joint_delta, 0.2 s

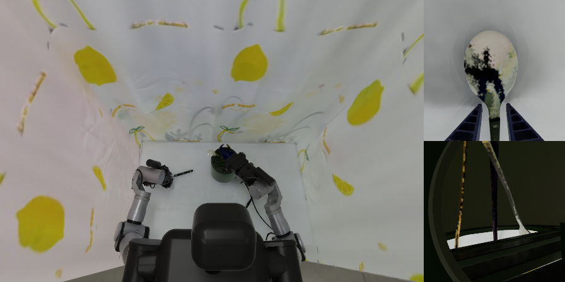R joints -12 -23 12 -113 -48 40 67, 482 -58 223, 72 59 -38, -63 78 2, 8. L joints -21 28 -7 -91 36 83 -31, 405 232 15, 21 -15 -97, 94 31 16, 27. Camera 54 6 1299, 41 -1 -91, -1 -100 1

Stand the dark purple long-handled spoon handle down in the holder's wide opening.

R499498501503499500500492 L500499500501499499501501
